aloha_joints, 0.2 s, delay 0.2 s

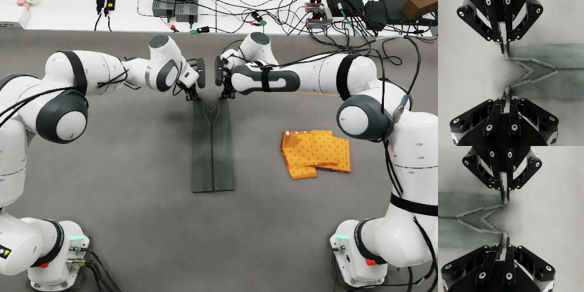R joints 17 57 21 -78 -5 141 -60, 615 -52 27, -1 30 -96, 100 4 1, 12. L joints -24 51 -11 -86 -9 146 64, 607 75 23, 1 -29 -96, -100 -3 0, 12. Camera -49 4 1023, 39 -3 -92, -1 -100 3
[-0.424, 0.881, -0.191, -1.508, -0.166, 2.547, 1.125, 0.13, 0.290, 0.997, 0.374, -1.358, -0.087, 2.454, -1.040, 0.14]

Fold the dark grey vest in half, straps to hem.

[-0.422, 0.878, -0.194, -1.514, -0.170, 2.547, 1.129, 0.00, 0.289, 0.993, 0.374, -1.367, -0.088, 2.458, -1.033, 0.00]
